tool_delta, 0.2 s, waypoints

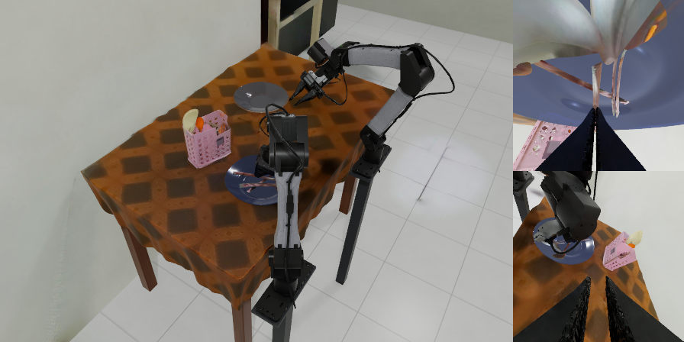R 125 764 1163, -76 46 -46, -65 -52 55, 23. L 2 940 989, -43 90 9, -14 3 -99, 4. Camera 983, 0 68 73, 100 0 0

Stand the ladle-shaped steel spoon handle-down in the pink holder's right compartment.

R500500500500500500501 L478498455514498494496
